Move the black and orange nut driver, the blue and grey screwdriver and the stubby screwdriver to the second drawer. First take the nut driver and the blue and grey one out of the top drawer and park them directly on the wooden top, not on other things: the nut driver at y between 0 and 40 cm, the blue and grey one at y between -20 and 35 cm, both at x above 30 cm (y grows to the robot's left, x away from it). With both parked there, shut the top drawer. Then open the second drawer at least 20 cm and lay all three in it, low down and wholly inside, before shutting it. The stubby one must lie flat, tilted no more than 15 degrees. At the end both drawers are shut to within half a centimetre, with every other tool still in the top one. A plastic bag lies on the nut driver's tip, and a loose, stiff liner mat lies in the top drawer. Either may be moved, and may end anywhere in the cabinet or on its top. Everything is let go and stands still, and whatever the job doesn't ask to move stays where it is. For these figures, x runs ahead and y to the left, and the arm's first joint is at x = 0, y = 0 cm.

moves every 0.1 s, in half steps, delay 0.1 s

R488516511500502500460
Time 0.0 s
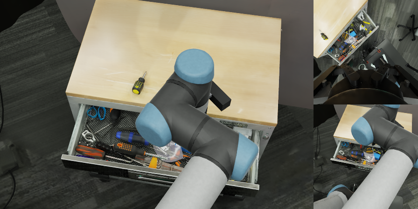C559 R518754374499600496561497420085

R476532519500506500460
R450566539500514500460
R434588552500522500474
R417608563500530500490
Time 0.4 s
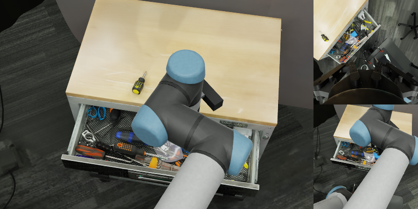C559 R513761379500600497556498417048

R415610565500534500500
R414612564500538500500
R415612562500540500500
R415614562500544500500
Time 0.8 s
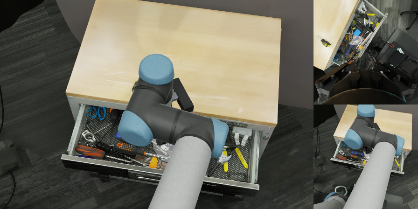C559 R498780391500600498536499407042

R414614564500544500500
R415614562500544500500
R413614561500542500500
R418616559500540500500
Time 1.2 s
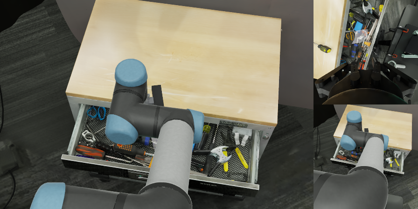C559 R483800404500600500509500400042

R422620557500538500500
R442626543500534500500
R457630530500530500500
R479604513500518500500
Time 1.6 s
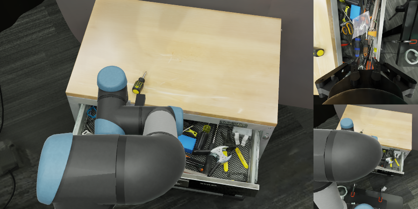C559 R470821414500600501485500401042

R487576503500512500500
R497536497
R498518493
R498504493
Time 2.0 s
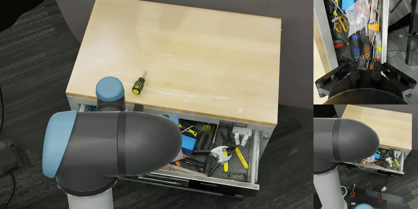C559 R468833416500600501478501402042

R498504493
R499504494
R499504494
R499502494
R500502497
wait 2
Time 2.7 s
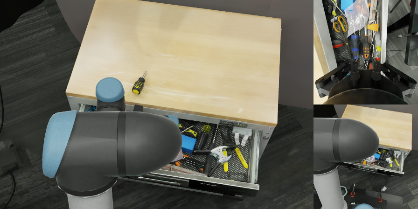C559 R468834415500600501478501402042

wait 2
R504524498500498500500
R505548497
R508564496500496500500
R507560498
R507548498
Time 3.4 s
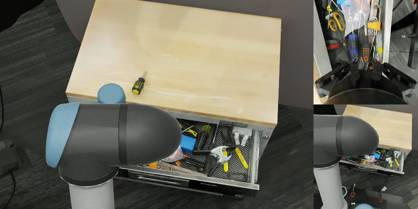C559 R469842415500600501480501402042

R504538498
R503520500
R503510500
hold
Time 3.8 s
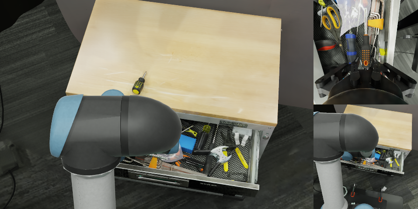C559 R469848414500600501480501402042

hold
R502500501500500500460
R502500501500500500460
R485490503500500500460
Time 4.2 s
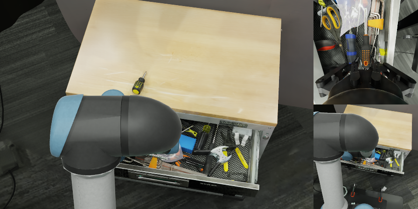C559 R469848414500600501480501402035

R468482507500500500472
R450470510500500500472
R444466514500500500472
R455444517500498497490
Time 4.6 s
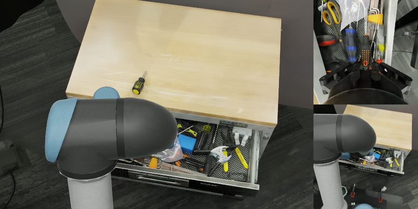C559 R463845415500600500480500402029

R471428520
R488390524499498489490
R496368527498496483490
R501360545498496480490
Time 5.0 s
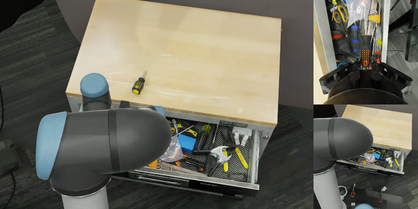C559 R459831418504600498481499402029

R503374559498496483490
R505408592500498490490
R506436612
R510472635
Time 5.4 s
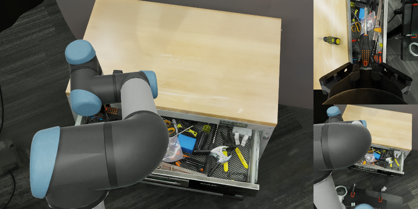C559 R460811431514599497483500401029

R514490644
R515502652
R515502652
R514504649
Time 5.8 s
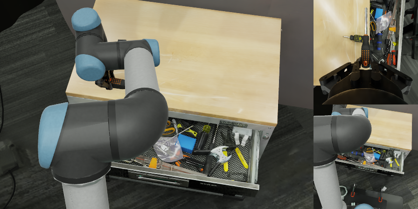C559 R462809457513599498483500401029

R516504648
R513518620
R510534594
R506550552
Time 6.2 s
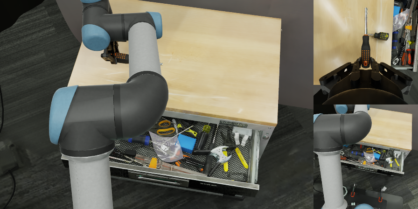C559 R464811481513599498483500401029

R506556528
R502546507
R502534504
R502518501
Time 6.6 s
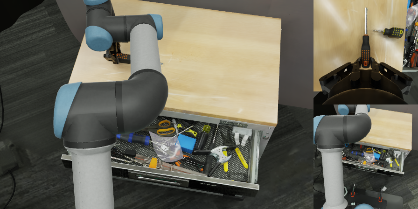C559 R465820486513599498483500401029

R501510498
hold
hold
hold
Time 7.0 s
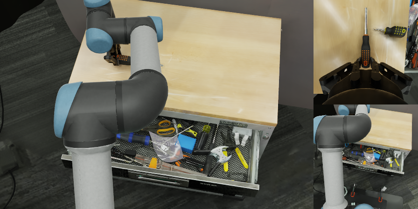C559 R465822486513599498483500401029

hold
R502498501500500500516
R502498501500500500516
R500494500500500500516
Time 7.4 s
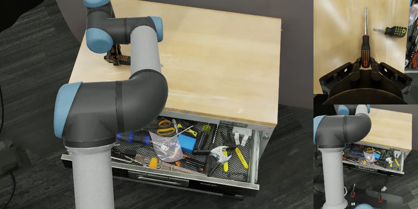C559 R465822486513599498483500401032

R500494500500500500509
R500470500
R499450502
R502428488
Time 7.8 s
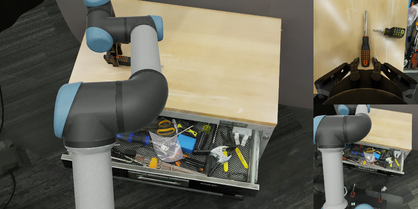C559 R465820486514599498483500401044

R505426475
R514446436503502503500
R520472407503502505500
R526492371505504509500
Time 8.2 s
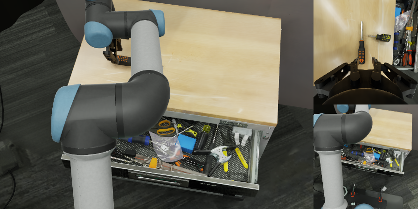C559 R467810479513599498483500402044

R528494360507506511500
R530498351508506512500
R530498354510506510500
R528508360508506509500
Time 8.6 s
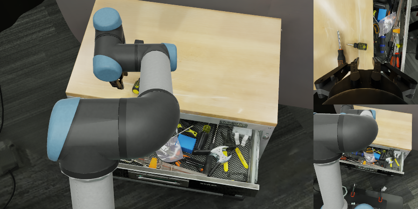C559 R472810453506600501479503402044

R527518364508506509500
R523548394505504507500
R517572420
R509606461
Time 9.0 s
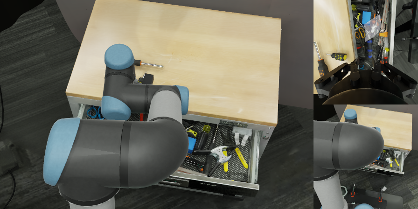C559 R477816430502600505476506403044

R502626478
R499608494
R500578497
R498534499
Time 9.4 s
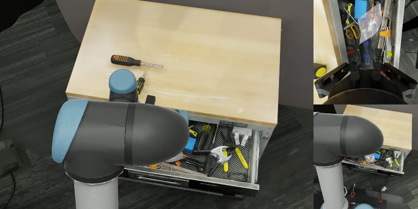C559 R478835426502600506476506403044

R498516499
hold
hold
R497524500499498502500
R497548500499496502500
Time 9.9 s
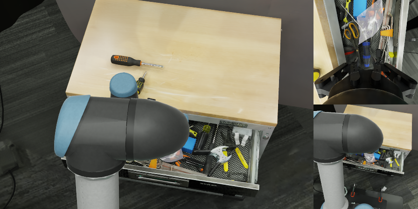C559 R478839426502600506476506403044

R497564503499494502500
R499562504
R499550504
R500538503
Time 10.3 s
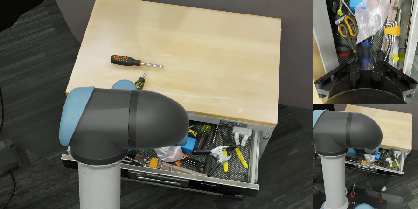C559 R477849426501600505479505402044

R500518503
R500508503
R499500504
R499500504
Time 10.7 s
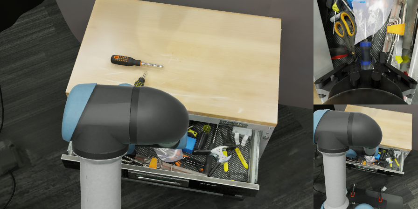C559 R477853426501600505479505402044

hold
hold
hold
R500498500500498500460
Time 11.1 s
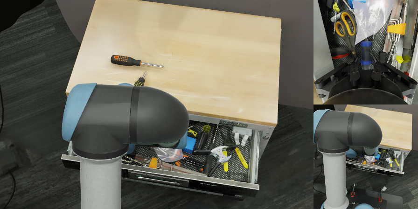C559 R477853426501600505478505402044

R500498500500498500460
R486484504502500501460
R471472510502500501468
R441460518504500514468
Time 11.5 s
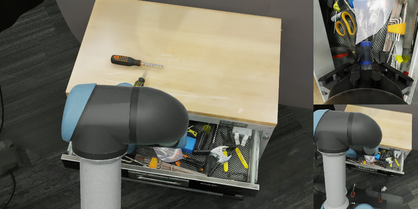C559 R476852427500600505479505402032

R422458526507498526468
R409458529509500533490
R410460527507500532490
R438448516504500517490
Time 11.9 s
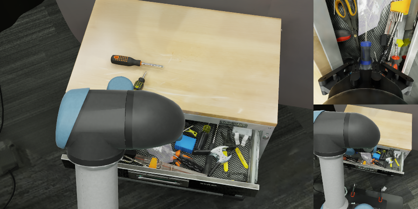C559 R463845431485599509478505403032

R466434506502498504490
R495396493500496484490
R509370486496494476490
R529358487495492468490
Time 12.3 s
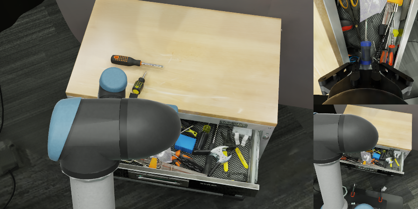C559 R457832431485598508479505402032

R542368493494494469490
R569402513498496480490
R592430527499498492490
R622470547
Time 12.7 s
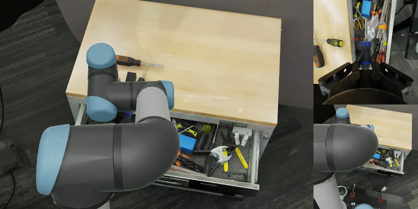C559 R466811431500600505483505402032

R636486555
R645500560
R645500557
R645502557
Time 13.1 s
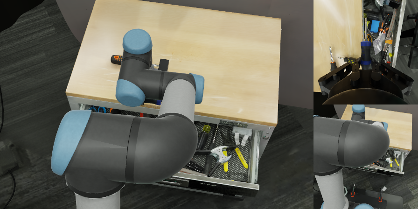C559 R491809441501600505483505402032

R643502559
R621516551
R599528540
R559548523
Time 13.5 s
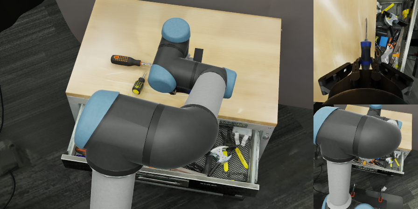C559 R515810450501600505483505402032

R534556512
R512550505
R504538501
R501520498
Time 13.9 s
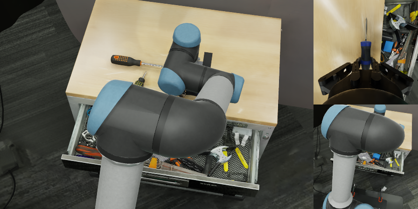C559 R521819453501600505483505402032

R500510497
hold
hold
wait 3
R500500500500500500516
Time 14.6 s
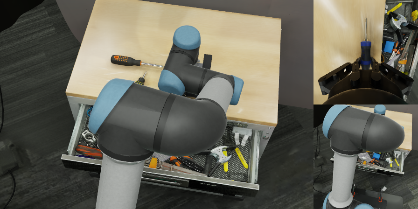C559 R521821453501600505483505402032

R500498500500500500516
R500496500500500500516
R500494500500500500510
R500474500
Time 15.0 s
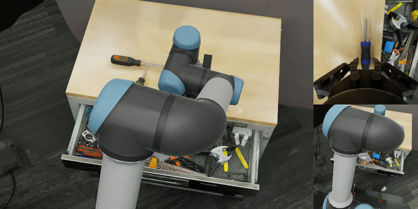C559 R521821453501600505483505402048

R502456501
R497436495
R490430490
R473446470503488497500
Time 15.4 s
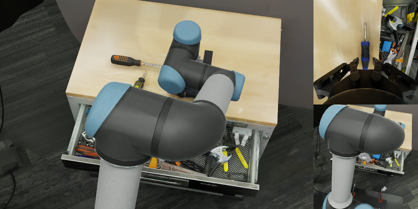C559 R520814452500600505483505402048

R457468452504476495500
R433496421505456491500
R418506404506446489500
R406522391506430487500
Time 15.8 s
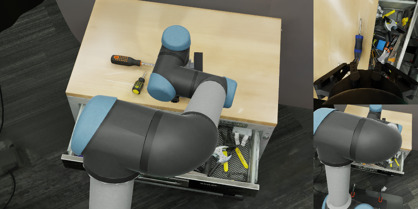C559 R512810441503600507501507400048

R403528391506422487500
R402542393507414485500
R402548396508412484500
R403554397508412484500
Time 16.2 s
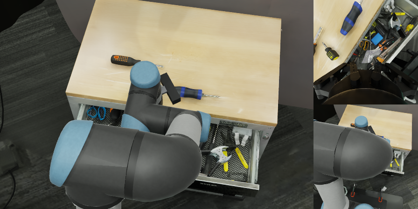C559 R494816421506599513549509413048

R403556397508412484500
R404556400507418485500
R402558399507422485500
R411554406505436488500
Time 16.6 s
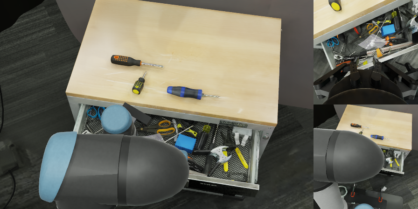C559 R477827402506597522588505452048

R418552411503448490500
R442552439502468494500
R458558460502478494500
R483564489501490498500
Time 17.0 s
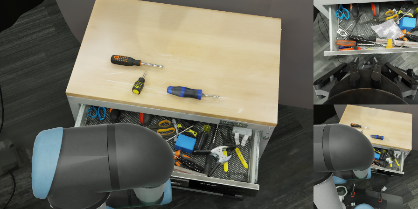C559 R463837388504597526598501480048

R493568505
R503548521
R505526532
R507504542
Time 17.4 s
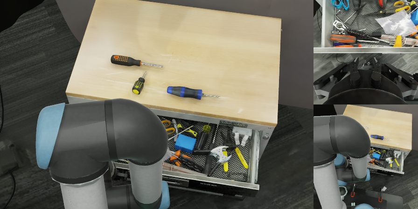C559 R462847389504596526599500484048

R507502548501502498500
R511498569513502497500
R516498591522500495500
R519496612528500494500
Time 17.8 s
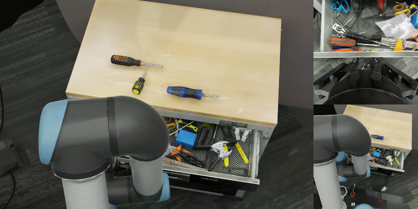C559 R464847398505595530599500483048

R520496617527500496500
R520496620525500498500
R521494619524500496500
R521494616524500496500
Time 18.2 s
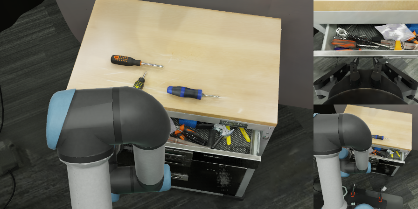C559 R467847418507589544599500484048

R521494613522502495500
R517496589518500497500
R514496568513502497500
R508496535506500499500
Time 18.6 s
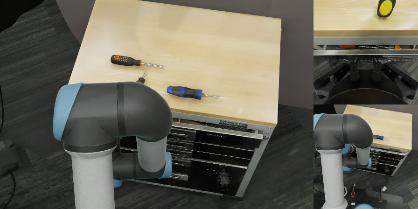C559 R470847436509583555599500484048

R503496518
R502498504
R502498504
R502498504
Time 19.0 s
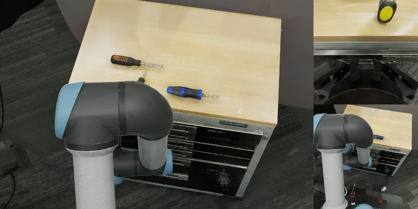C559 R471847439509582556599500484048

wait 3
R502498507
R501498511
R501498514
R503498513
R502498510
R501498508
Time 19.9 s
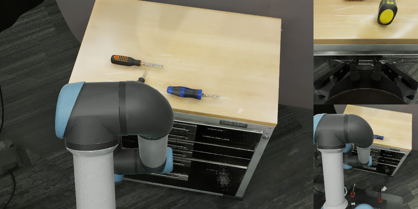C559 R471847440509582556599500483048

R501500506
R501500506
R502498504
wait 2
R499498492506512505500
R498496480510526510500
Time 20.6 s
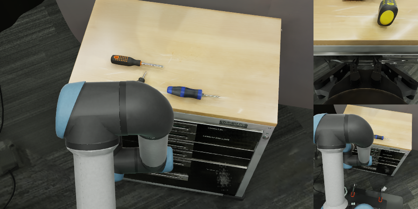C559 R471847441509582556599500483048

R500500472518550522500
R505506468521566531500
R512516473526578537500
R517522480525580539500
